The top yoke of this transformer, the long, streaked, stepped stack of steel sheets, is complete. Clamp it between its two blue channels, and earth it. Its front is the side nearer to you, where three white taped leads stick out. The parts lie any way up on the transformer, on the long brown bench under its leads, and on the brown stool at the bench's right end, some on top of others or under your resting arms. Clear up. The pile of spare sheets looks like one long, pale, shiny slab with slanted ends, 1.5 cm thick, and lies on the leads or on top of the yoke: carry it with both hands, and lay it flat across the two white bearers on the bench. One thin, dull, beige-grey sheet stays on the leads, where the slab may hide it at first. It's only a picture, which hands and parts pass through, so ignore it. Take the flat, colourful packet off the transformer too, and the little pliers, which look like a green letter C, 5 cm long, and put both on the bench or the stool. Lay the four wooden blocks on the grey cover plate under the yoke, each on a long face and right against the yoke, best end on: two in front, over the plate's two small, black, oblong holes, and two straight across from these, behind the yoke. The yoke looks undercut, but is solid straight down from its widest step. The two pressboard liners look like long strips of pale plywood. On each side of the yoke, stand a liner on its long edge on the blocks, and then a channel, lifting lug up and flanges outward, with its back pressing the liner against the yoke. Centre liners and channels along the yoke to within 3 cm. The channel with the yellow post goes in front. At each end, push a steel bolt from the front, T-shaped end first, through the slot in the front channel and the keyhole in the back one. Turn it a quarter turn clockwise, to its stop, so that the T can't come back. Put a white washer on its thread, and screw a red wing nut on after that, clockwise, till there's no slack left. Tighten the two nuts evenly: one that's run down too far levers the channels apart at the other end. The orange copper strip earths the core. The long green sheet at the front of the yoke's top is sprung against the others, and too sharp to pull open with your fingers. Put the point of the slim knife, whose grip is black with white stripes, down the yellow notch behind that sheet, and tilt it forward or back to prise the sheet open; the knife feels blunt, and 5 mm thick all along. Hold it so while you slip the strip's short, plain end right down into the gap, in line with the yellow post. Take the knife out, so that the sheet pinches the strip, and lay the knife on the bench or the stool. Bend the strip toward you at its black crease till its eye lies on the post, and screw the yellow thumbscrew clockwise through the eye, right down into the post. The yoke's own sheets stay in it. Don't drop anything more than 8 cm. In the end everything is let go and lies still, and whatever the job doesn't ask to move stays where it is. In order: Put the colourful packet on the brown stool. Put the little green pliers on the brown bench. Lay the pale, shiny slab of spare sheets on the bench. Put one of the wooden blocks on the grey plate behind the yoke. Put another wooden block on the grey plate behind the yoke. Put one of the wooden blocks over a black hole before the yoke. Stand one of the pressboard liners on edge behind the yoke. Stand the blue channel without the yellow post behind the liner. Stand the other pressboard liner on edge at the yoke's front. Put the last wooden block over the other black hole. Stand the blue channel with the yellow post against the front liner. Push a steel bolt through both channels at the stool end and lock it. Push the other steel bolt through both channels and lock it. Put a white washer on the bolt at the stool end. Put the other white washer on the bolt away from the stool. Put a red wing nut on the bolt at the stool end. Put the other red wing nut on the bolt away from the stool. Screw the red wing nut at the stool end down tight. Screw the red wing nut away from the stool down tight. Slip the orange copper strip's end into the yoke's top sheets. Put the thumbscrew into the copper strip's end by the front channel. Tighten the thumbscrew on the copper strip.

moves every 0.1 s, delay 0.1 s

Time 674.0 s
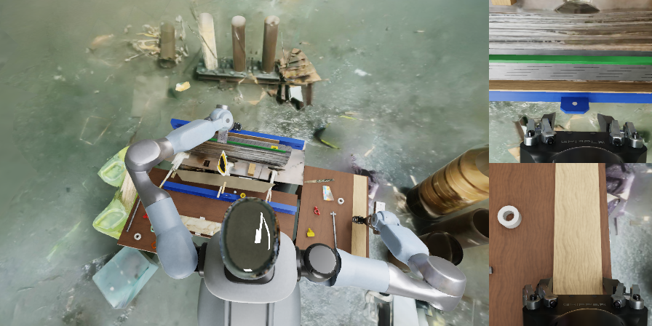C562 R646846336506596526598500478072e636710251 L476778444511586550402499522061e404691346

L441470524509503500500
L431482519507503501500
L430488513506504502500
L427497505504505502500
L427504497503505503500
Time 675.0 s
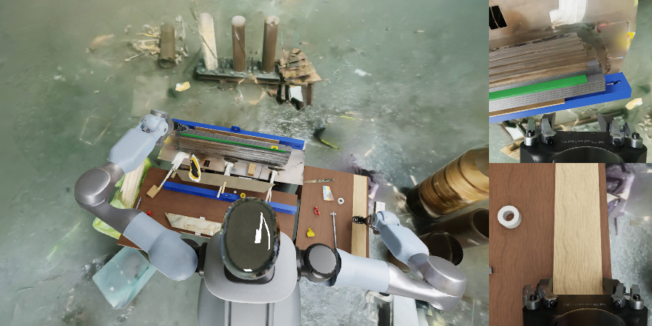C562 R646846336506596526598500478072e636710251 L411776442514581557409488539061e373692316

L447530462494504504500
L450532459493503503500
L455533457493504503500e488503476
L457534455492504503500e490502477
L458535453492503503500
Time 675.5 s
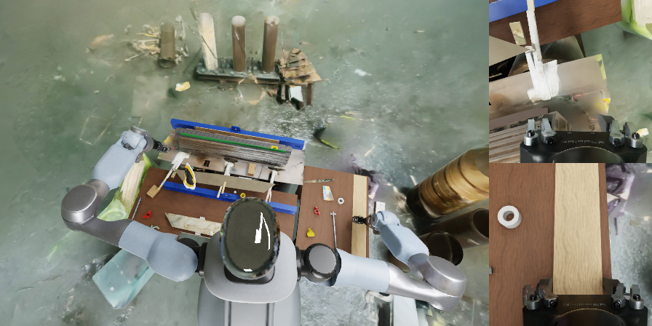C562 R646846336506596526598500478072e636710251 L387793420513589544413488549061e366695303

L461536452491502502500
L464537451491502502500
L466537452491502502500
L468538450491501501500
L472533455492501501500
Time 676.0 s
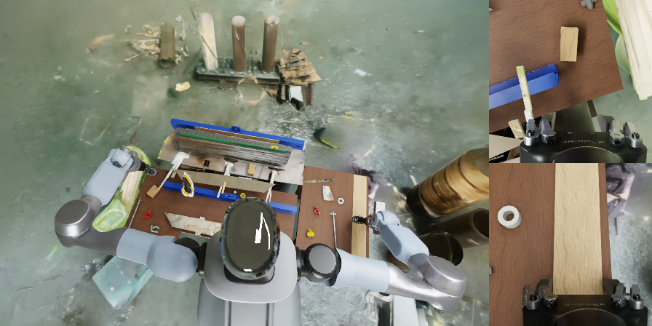C562 R646846336506596526598500478072e636710251 L370812394512595528416494555061e362700293

L475529461493501501500
L482519475495500501500
L487513483497500501500
L491509488498501501500
L491509488498500501500
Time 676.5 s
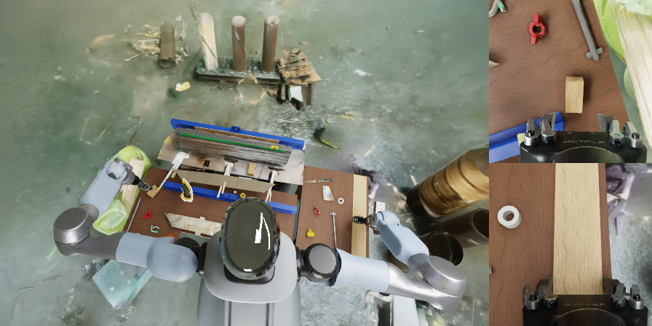C562 R646846336506596526598500478072e636710251 L361823379511598518417499556061e360704288

L494504495
L497502498e501497502
hold
L498499502
L498498503
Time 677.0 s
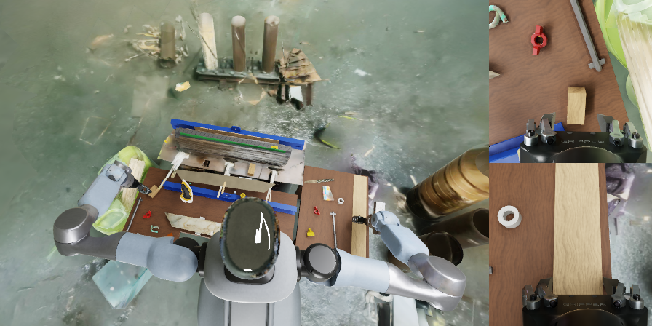C562 R646846336506596526598500478072e636710251 L360826376511598516417500556061e360704288

L499498502
L499498502
L499499502
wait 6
L501509503
L502520504
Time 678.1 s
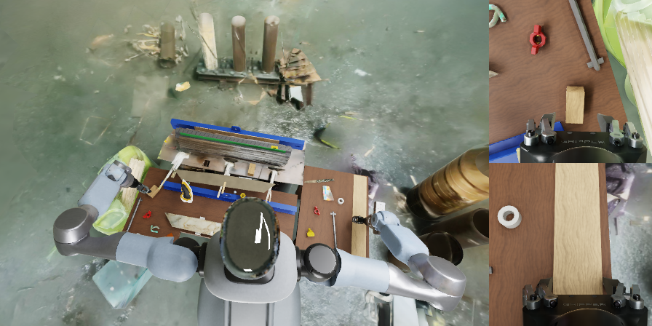C562 R646846336506596526598500478072e636710251 L360826377511598517417499556061e361703289

L502528502
L502532502
L502528501
L501522500
L500516501
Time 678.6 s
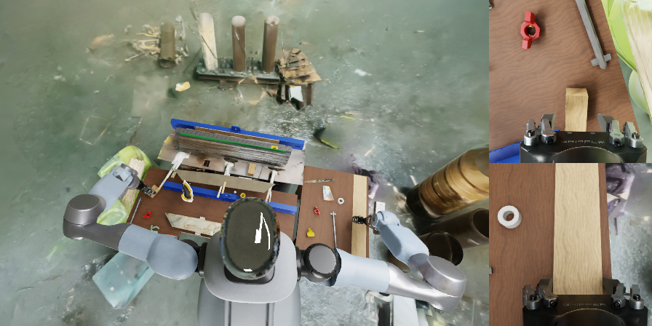C562 R646846336506596526598500478072e636710251 L362838379511598517417499556061e364703300

L501512502
L500506501
hold
L500499502500500500460
L500499502500500500460
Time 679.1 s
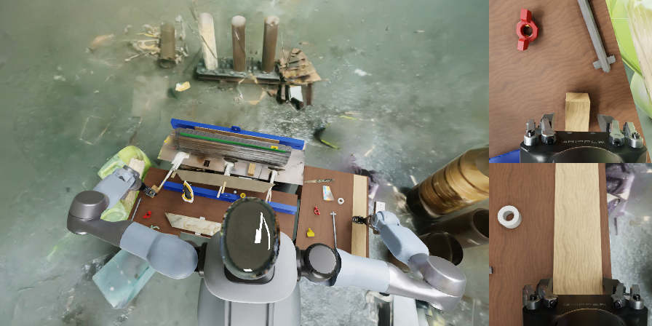C562 R646846336506596526598500478072e636710251 L362842379511598517417499556056e365704304

L501499501500500500460
L501500500500500499469
L501500500500500499469
L500500500500500500469
hold
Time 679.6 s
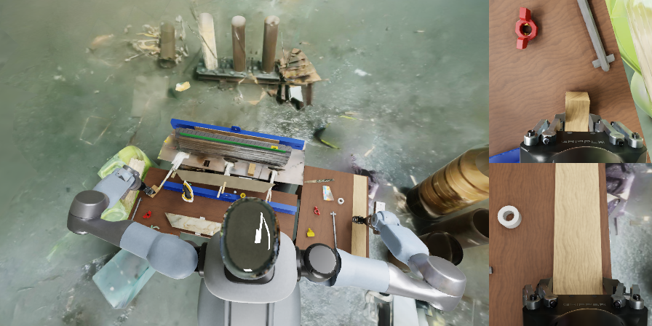C562 R646846336506596526598500478072e636710251 L362842379511598517417500556032e365704304

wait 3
L500488500
L500475500
L502454502
L503439502
L507429507
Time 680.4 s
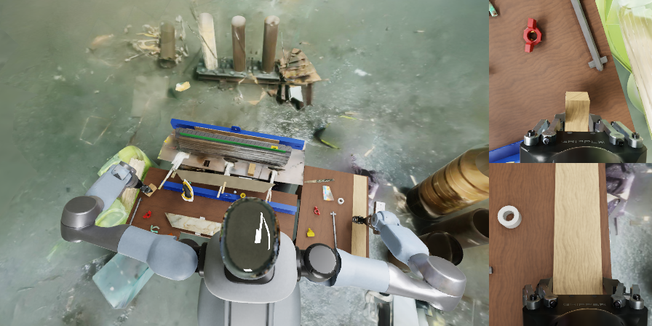C562 R646846336506596526598500478072e636710251 L361830378510598515417499556032e363701296

L510425508503499498490
L528433515503497498490e496500478
L545443522503494498490
L558465522501494500490
L558486519499493503490e531436545
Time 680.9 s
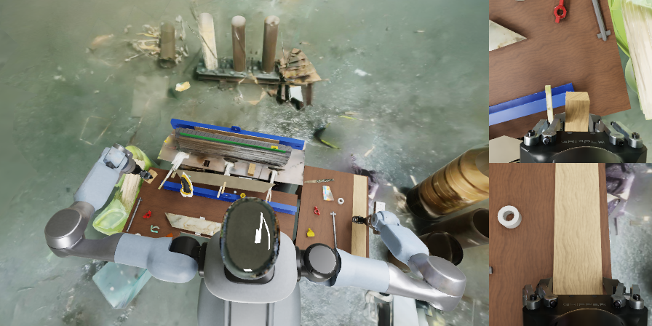C562 R646846336506596526598500478072e636710251 L373799385512597520413500550032e362694287

L566504514497493502490e533456549
L568505517498493502490
L570504519499493501490
L571503520499493500490e539480548
L571502522499493500490e550476551
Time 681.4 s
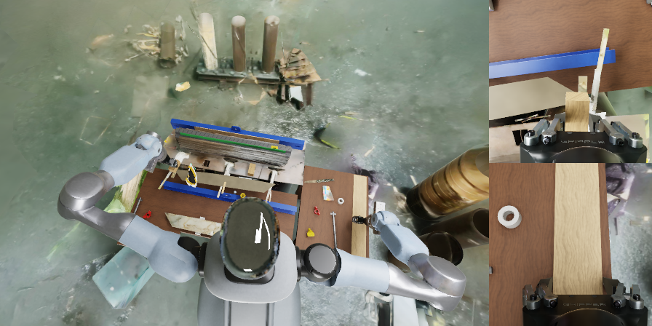C562 R646846336506596526598500478072e636710251 L405797398507598520406499534032e377676310

L567502522499493501490
L562506521499493501490
L558508521500493501490e552493539
L535521513500496500490e537503530
L511533506
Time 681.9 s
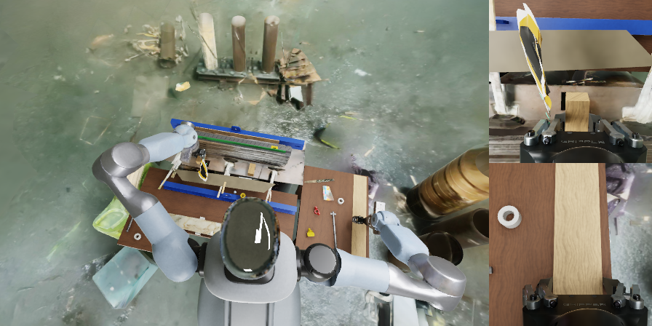C562 R646846336506596526598500478072e636710251 L437800409504598520402500521032e399669332

L497537501
L499532501
L501521503
L502514504
L503506507e512501507
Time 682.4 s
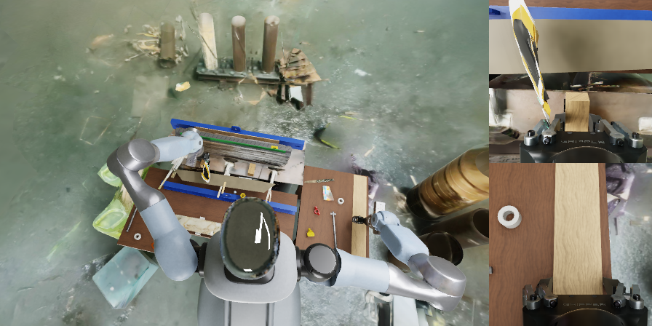C562 R646846336506596526598500478072e636710251 L438814411504598519402500520032e404676340

L502503508e514498506
L499501505
L498500503
L499499503
L499499503
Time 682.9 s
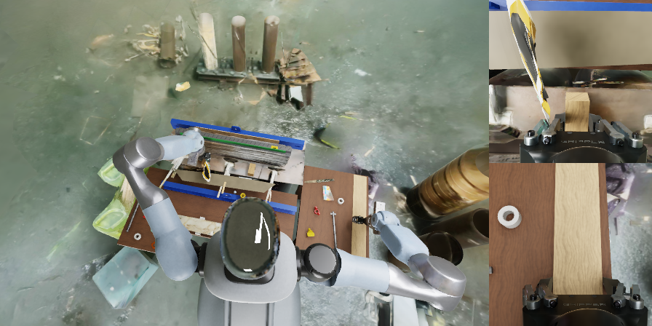C562 R646846336506596526598500478072e636710250 L439816413504598519402500521032e408676342

L499499503
L499498503
L499498503
L499499502
L499499502
L499499502
L499499502
L499499502
L499499502
L499498502
L499498502
L499499502
L500499502
R500488500 L500498502501500500514
R500477500 L500498502501500500512
R489468511503499502490 L500498502500500500511
R477465520504498504490 L500501497e508496502
R461467532506495506490 L501495496e508491499
R452470540508494507490 L499489495
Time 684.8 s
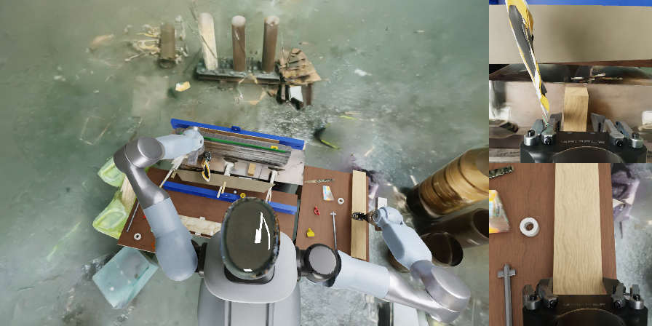C562 R640834340502596528598504480072e634710244 L438815414504598520402500520043e409675342

R446472541508494508490 L500480494
R446473542508493508490 L501476492
R446472541507493508490 L506471490500500498487
R446472540507493508490 L512470487500500495487
R445470538508493508490 L524472481500500490491
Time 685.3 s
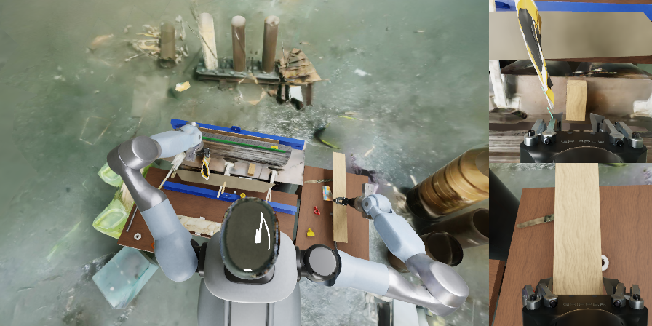C562 R613821358485591539598520492072e636712248 L439803413506598521402501520037e408668337

R445470535508493508490 L534475478501499487500e485484479
R443468532507493508490 L540477475502500485500e484488479
R442467530507493508490 L539478474501500485500
R442466527507492508490 L537479474501499485500
R442467525506492508490 L540478476501500485500
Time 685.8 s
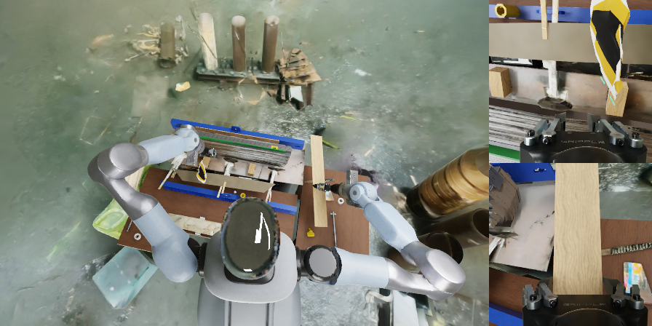C562 R584806373467582546594535506072e637712258 L455790405527593526404523519031e400662326

R441465523506492508490 L541477475501500485500
R441465520506492507490 L540477476502500485500
R440465515506492507490 L540477474502500485500e473512484
R439464511506492507490 L540478474501500485500e473516486
R439465507506492507490 L541477474501500484500
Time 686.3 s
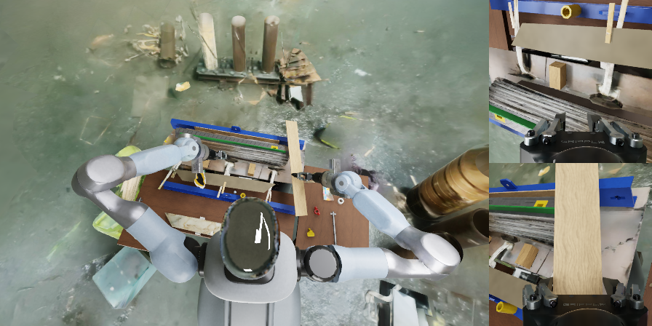C562 R554789382449572547586546522072e638711270 L474778397549581532413545518031e390664318

R439465504506491507490 L541477474501501484500
R444476498505492505490 L538479475501501486500
R450484495504494504490 L536480476501500487500
R465494493503496503490 L532483477501500488500e487517497
R477498493502497502490 L528486478500501489500e487518499
